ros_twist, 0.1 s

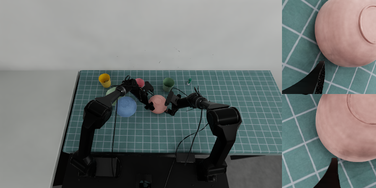R 357 -142 30, 19 46 -87, 92 -38 0, 77. L 364 -14 52, -13 -51 -85, -81 -44 39, 100. Camera -36 16 947, 46 2 -89, 3 -100 -1

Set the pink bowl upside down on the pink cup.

right_twist: {linear: {x: 0.000, y: 0.000, z: 0.000}, angular: {x: 0.00, y: 0.00, z: 0.00}}
right_gripper: {position: 0.076}
left_twist: {linear: {x: 0.000, y: 0.000, z: 0.000}, angular: {x: 0.00, y: 0.00, z: 0.00}}
left_gripper: {position: 0.100}
